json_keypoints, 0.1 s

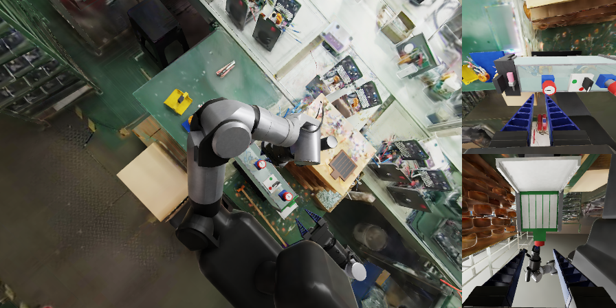R 264 -142 261, 8 97 -24, -100 9 0, 60. L 305 180 321, -8 1 -100, -7 -100 0, 25. Camera 75 312 1058, 18 -4 -98, 71 -68 16
{"right": {"points": [254.3, -257.9, 290.2, 304.2, -145.4, 261.1, 224.7, -138.4, 261.1]}, "left": {"points": [314.0, 178.6, 440.2, 303.4, 157.3, 320.5, 306.5, 202.2, 320.7]}}

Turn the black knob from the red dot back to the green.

{"right": {"points": [254.2, -257.7, 290.2, 304.3, -145.2, 261.1, 224.3, -138.3, 261.1]}, "left": {"points": [306.1, 146.2, 444.4, 298.0, 123.8, 324.6, 301.4, 169.6, 324.6]}}
